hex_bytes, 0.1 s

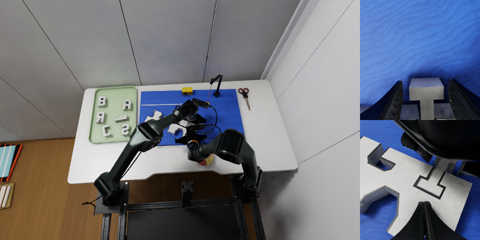R 47 1005 466, -12 61 78, 99 0 16, 0. L 70 1020 552, 9 96 26, 93 1 -37, 45. Camera 1057, 0 88 47, 100 0 0

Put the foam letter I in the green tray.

8008008008038007F0FFF800800800800800800940
